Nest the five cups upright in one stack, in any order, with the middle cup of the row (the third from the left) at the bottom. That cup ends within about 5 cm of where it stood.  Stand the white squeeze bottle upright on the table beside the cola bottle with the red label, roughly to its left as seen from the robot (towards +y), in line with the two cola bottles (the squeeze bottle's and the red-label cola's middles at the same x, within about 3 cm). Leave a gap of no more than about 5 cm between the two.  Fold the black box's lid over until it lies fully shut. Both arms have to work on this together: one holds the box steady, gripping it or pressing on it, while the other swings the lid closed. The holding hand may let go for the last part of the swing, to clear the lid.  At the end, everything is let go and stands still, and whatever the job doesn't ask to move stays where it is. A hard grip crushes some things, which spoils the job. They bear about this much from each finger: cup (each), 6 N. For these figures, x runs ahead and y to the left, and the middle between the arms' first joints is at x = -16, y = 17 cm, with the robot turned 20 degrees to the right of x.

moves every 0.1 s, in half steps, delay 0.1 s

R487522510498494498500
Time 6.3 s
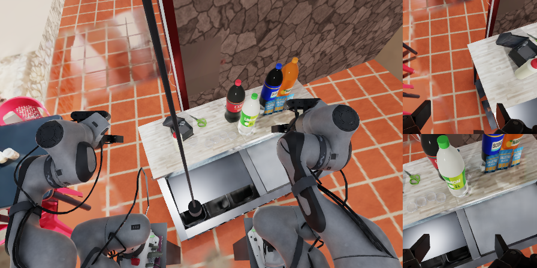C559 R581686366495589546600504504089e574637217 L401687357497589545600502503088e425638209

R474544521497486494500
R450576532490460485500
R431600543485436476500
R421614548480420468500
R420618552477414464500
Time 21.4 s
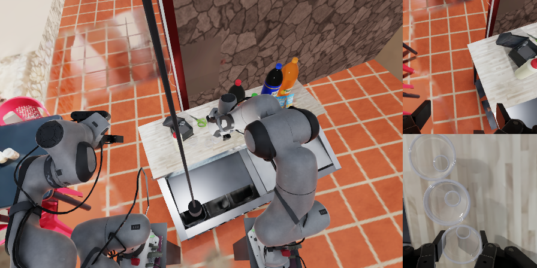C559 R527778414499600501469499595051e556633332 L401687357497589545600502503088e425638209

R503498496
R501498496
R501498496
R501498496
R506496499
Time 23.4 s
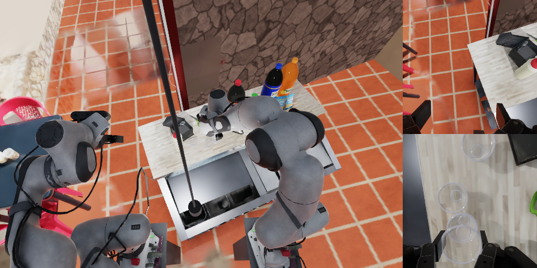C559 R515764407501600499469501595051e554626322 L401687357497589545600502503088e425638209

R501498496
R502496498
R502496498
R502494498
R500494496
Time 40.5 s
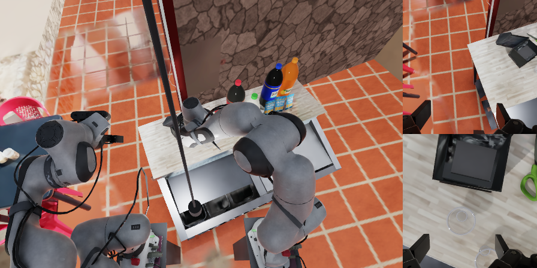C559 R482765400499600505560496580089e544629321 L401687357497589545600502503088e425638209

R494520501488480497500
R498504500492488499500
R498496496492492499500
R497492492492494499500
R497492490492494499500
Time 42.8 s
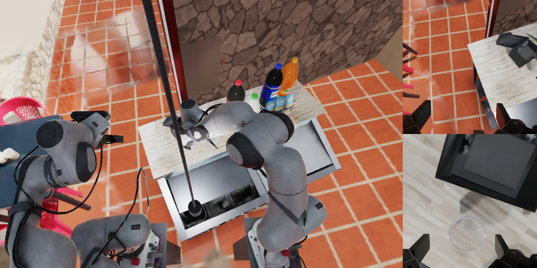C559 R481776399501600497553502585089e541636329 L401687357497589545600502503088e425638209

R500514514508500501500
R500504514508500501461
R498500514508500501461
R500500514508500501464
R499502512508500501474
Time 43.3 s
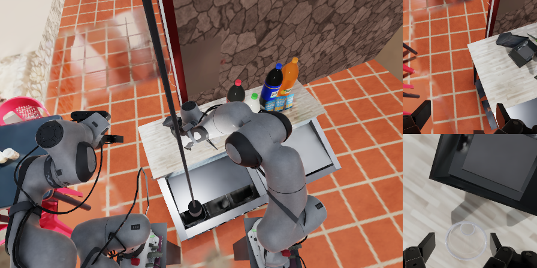C559 R481778400500600497553502584068e540638330 L401687357497589545600502503088e425638209

R501502510506500499483
R504504503504498498492
R504504500
R502502498
hold
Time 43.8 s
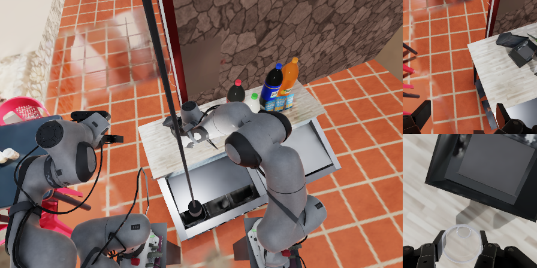C559 R481778402500600500552500585050e540638330 L401687357497589545600502503088e425638209

hold
hold
hold
hold
R502470498
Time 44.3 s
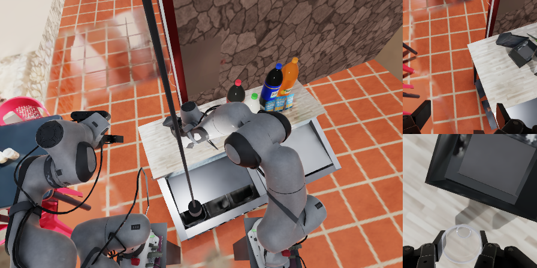C559 R481778401501600500553500585050e540637330 L401687357497589545600502503088e425638209

R502440498
R502410498
R503388496
R521390491
R537402487
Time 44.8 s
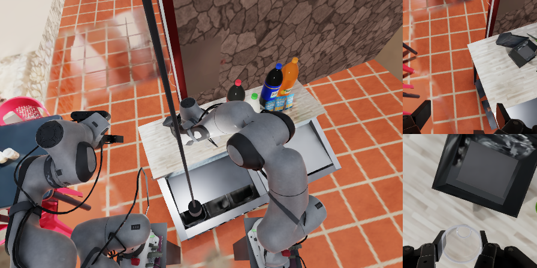C559 R481765404500600503553497585050e543633326 L401687357497589545600502503088e425638209

R573436487494500501500
R605464489492500501500
R628484492492498501500
R632492496492498503500
R627492496495498505500
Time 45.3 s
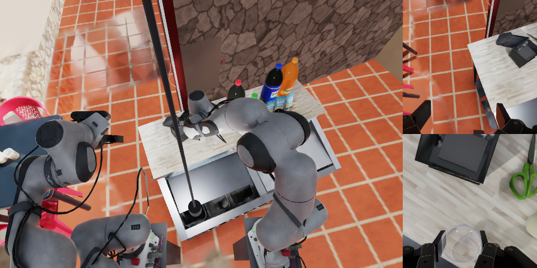C559 R501762406503600501554497584050e550627323 L401687357497589545600502503088e425638209

R619490497497498506500
R586494493497496506500
R555496491499496506500
R523494489499496506500
R503490488499496506500
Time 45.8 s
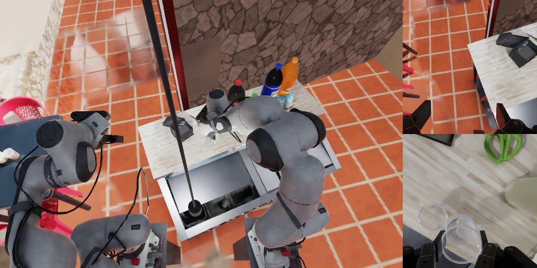C559 R516764407503600501555498584050e555625322 L401687357497589545600502503088e425638209

R495486491499496506500
R493484493499496506500
R493482493499496506500
R495484493499496506500
R497488494
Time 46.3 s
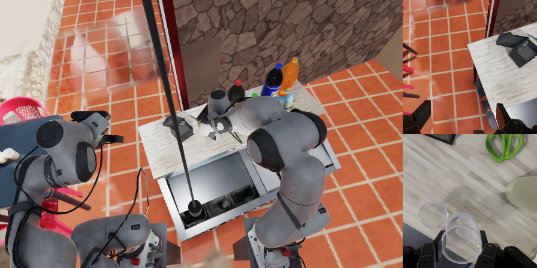C559 R515762406501600501553499585050e555625321 L401687357497589545600502503088e425638209

R500494496
hold
R502504500
R502504500
hold
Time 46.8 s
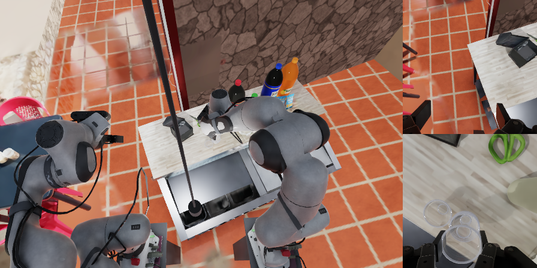C559 R515762406500600501553500585050e556624320 L401687357497589545600502503088e425638209

hold
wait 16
R499510504
R496520502
R496530502
R497534504
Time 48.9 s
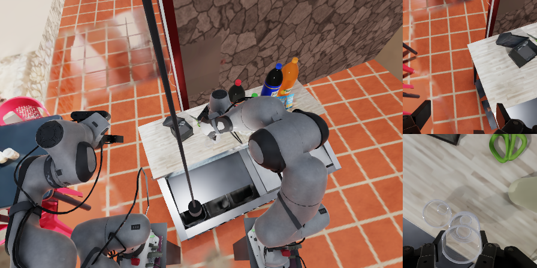C559 R515764405500600499553501585050e556625322 L401687357497589545600502503088e425638209

R497532506
R497526506
R497516506
R499508508
R499502508504500500539
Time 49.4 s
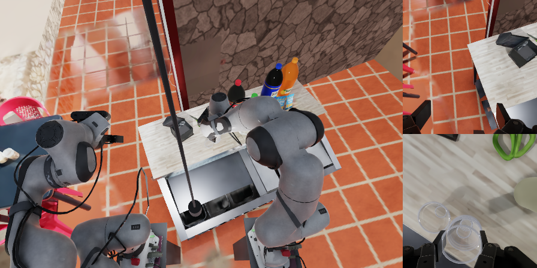C559 R515769405499600499553501585051e555627324 L401687357497589545600502503088e425638209

R499500506504500498539
R501500506504500498537
R500500504502500498528
R500500504502500498519
R500500504502500498510
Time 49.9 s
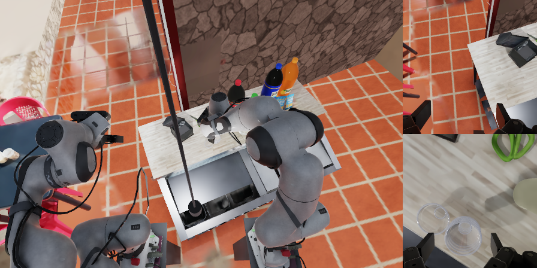C559 R515768406499600499553501585088e555627324 L401687357497589545600502503088e425638209

hold
hold
hold
hold
hold
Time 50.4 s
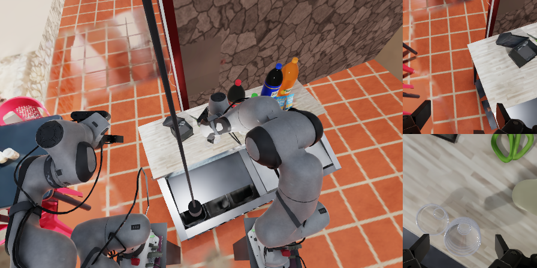C559 R515768406500600500553500585089e554627324 L401687357497589545600502503088e425638209

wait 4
R500500498
R498484496500496500500
R495466495500490500500
R490466487500468500500
R485470478500446500500
R482478468498432500500
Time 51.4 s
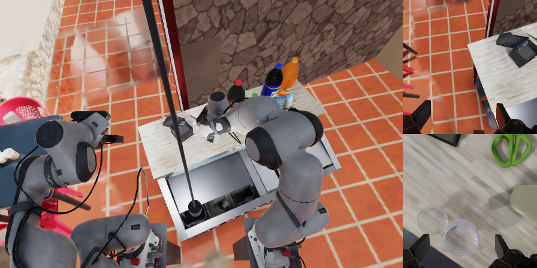C559 R513766407500600502543498590089e554627324 L401687357497589545600502503088e425638209

R483484462496426500500
R489488459496422499500
R493490459496420499500
R493490459496420499500
R493490459496420499500
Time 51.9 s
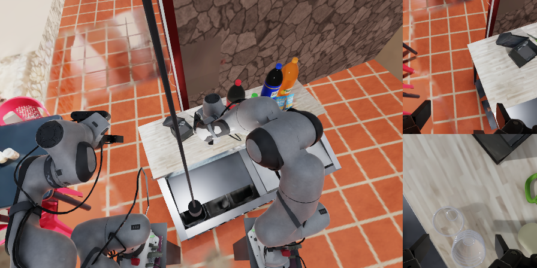C559 R507766403500600501493499600089e554626323 L401687357497589545600502503088e425638209

R489490457496438500500
R486492455496456500500
R493490463498474500500
R503488471498484500500
R510486481500490500500
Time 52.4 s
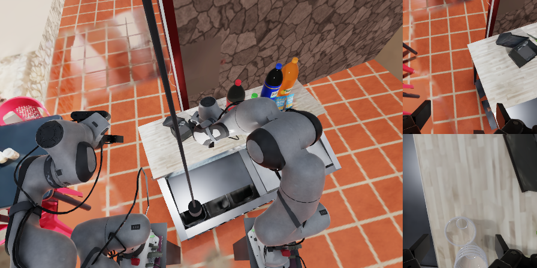C559 R503767399500600500472500596089e554626323 L401687357497589545600502503088e425638209

R514486484500494500500
R514486486
R514486484
R512486486
R507490489
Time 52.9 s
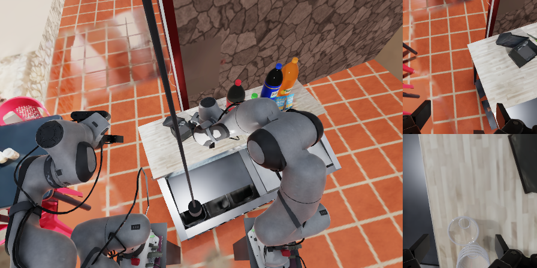C559 R504766398500600500470500595089e555625322 L401687357497589545600502503088e425638209

R503494494
hold
hold
R496504500
R496504502
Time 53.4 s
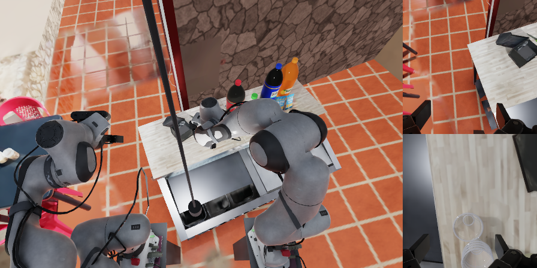C559 R505765397500600500469500595089e556624320 L401687357497589545600502503088e425638209

R496504502
R496504502
R496502502
R496502502
R496502502
R496502502
R496502502
R496502502
R496502502
R496502502
R497502504
R497502504
hold
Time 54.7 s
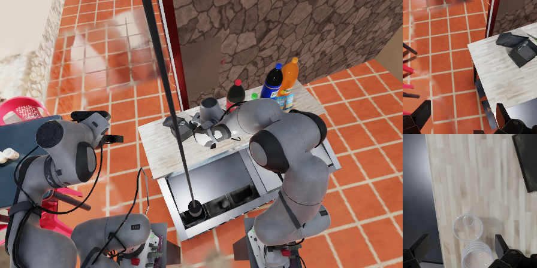C559 R505765397500600500470500595089e556624321 L401687357497589545600502503088e425638209

hold
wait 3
R500502504
R501506508
R501522508
R501538508
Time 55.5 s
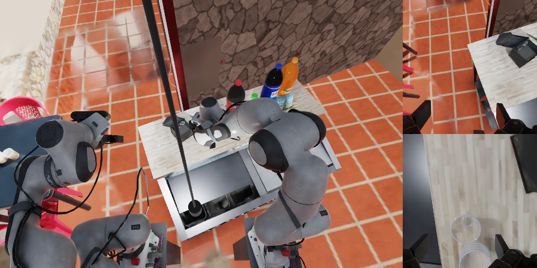C559 R504766397500600500470500595089e555625322 L401687357497589545600502503088e425638209

R503554506
R505566505
R507560507
R507552509
R505532509
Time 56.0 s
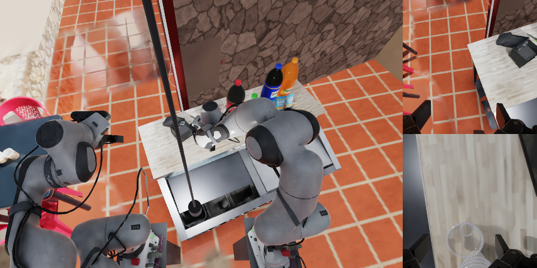C559 R504776397498600498470501595089e554629327 L401687357497589545600502503088e425638209

R503514510503498496500
R503504510503498496461
R505498507503498496461
R507498507503498494464
R509500505503498494474
